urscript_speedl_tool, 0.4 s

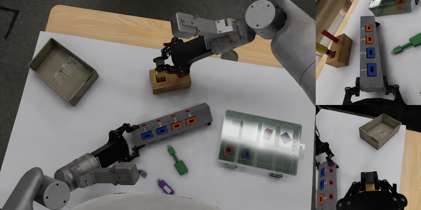R 7 793 304, -82 55 -15, -19 -1 98, 16. L -57 902 144, 69 50 53, 27 50 -82, 44. Camera 944, 0 97 25, 100 0 0

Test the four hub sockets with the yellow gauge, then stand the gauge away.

speedl(in_tool([-0.048, -0.001, 0.031, 0.00, 0.00, 0.00]), a=5) # right
rq_move(255) # right
speedl(in_tool([0.000, 0.000, 0.000, 0.00, 0.00, 0.00]), a=5) # left
rq_move(255) # left
